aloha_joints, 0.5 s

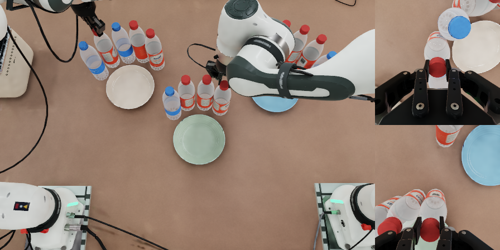R joints 30 11 21 -113 -6 123 74, 385 -76 221, 1 -2 -100, -35 -94 1, 31. L joints -3 16 -11 -107 3 123 28, 603 371 220, 0 0 -100, -70 -72 0, 30. Camera -32 37 1048, 31 1 -95, -1 -100 -2
[-0.056, 0.280, -0.195, -1.861, 0.058, 2.142, 0.483, 0.34, 0.530, 0.190, 0.359, -1.969, -0.104, 2.144, 1.285, 0.35]

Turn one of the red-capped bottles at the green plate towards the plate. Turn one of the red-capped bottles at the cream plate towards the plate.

[0.034, 0.266, -0.291, -1.851, 0.076, 2.111, 1.384, 0.00, 0.589, 0.143, 0.288, -1.990, -0.053, 2.137, 2.378, 0.00]
